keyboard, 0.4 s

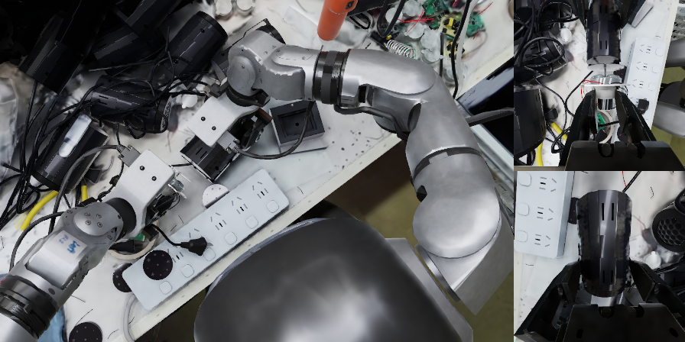R -46 709 183, -26 92 -29, -75 0 66, 68. L -138 664 77, 34 85 40, 77 -1 -64, 24. Camera 761, 0 99 16, 100 0 0

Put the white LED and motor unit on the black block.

R> z12 L> x7
